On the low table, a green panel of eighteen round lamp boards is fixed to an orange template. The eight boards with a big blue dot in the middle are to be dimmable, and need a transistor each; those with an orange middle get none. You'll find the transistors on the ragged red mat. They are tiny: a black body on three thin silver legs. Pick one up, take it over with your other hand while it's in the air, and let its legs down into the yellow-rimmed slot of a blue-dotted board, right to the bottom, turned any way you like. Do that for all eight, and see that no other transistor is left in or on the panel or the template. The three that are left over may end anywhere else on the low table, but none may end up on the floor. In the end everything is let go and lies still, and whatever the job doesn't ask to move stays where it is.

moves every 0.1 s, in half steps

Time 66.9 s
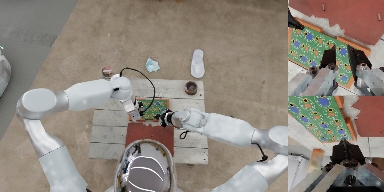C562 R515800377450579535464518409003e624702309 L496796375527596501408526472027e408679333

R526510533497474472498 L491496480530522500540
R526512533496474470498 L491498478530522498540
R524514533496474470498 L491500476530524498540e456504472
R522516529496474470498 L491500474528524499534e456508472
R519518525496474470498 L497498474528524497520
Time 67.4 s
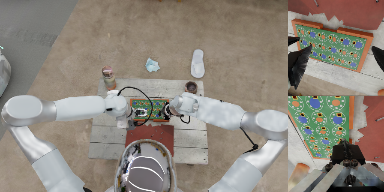C562 R521805382465591520492519402003e612693321 L493794373531592524405532500088e399678327

R515518519496474470498 L495500476530522498509
R511516515498474470498e422450548 L493502474530522498500
R507514512496472470498e416450545 L495502472528524499500
R507512510496472470498 L493502474528522499500
R505510512498474470498 L493502476530522498500
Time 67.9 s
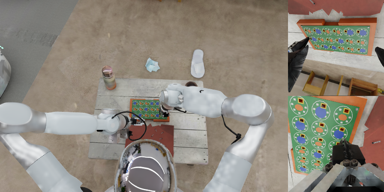C562 R523809384484598511517514402003e595684331 L492793371538583541408529525093e392679321

R502510506497478472498 L493504474530522498500
R500510504497480476498 L493504472528522499500e467524476
R502510506499488488498 L493506472526522499500e469528476
R502512504 L495506476528522499500
R504510502 L493506476520516499500
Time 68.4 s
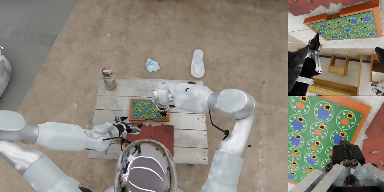C562 R523812385498600508532508406003e583682336 L490792368549567556417518552093e384684315

R502510500 L491508474512512499500
R502506500 L497504484506506500500
R502504500 L497506490
L502502494
L502502494
L502502494
L502502496
L502502496
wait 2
R502500502
R502502502
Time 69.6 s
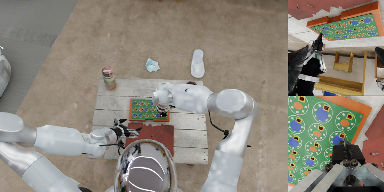C562 R523813385498600508532508406003e583683336 L489793365551564557419515556093e383685314

hold
R500504502
R500504502
R500504500
R500504500
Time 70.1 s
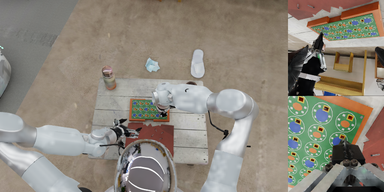C562 R523814385498600508532508406003e582683336 L489793365552564557419516556093e383685314

R500506500
R500508502
R500510502
R500512502
R500514500
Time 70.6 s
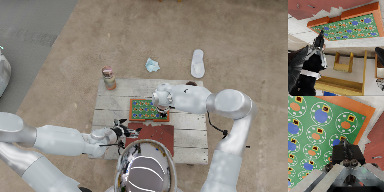C562 R523816385498600508532508406003e582685337 L489793365552564557419516556093e383685314

R502512500
R502508502
hold
hold
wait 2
R500498500500500500514
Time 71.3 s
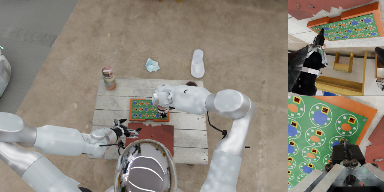C562 R523818385498600508532508406003e582686337 L489793365552564557419516556093e383685314

R500496500500500500511
R500490498500500500508
R500486496
R500476496500502500508
R502468496500502500508
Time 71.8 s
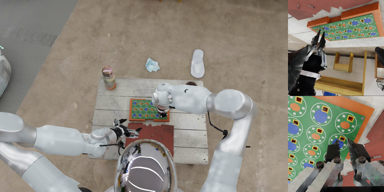C562 R523816385498600508532508405014e582684337 L489793365552564557419516556093e383685314

R499462480498500500506
R498458468
R498464456498500500500
R499472450
R499482446498500500500
